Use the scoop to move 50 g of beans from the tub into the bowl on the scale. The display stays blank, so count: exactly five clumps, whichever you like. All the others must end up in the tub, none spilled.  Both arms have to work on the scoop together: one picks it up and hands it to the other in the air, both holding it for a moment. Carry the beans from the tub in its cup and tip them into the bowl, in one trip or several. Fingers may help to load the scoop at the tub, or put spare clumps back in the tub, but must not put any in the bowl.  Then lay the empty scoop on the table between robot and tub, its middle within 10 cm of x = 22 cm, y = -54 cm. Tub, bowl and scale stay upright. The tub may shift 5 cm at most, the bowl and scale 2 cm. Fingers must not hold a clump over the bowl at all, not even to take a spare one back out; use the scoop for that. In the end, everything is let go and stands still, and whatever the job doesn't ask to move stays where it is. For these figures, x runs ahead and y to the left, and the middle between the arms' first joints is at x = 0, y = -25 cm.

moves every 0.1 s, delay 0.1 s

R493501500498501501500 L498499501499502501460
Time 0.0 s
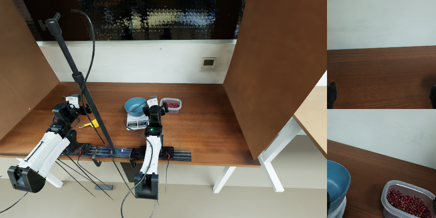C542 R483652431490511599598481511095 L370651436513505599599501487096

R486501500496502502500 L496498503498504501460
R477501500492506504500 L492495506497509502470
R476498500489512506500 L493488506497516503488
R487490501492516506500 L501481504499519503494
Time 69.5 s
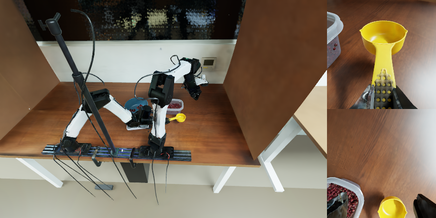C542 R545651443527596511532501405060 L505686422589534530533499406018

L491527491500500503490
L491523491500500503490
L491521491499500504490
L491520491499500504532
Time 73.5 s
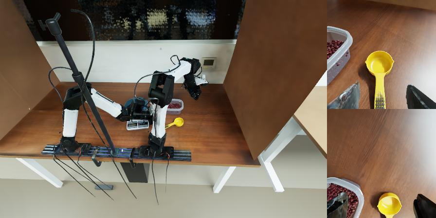C542 R545651443527596511532501405060 L497669418588536531533500406049

done
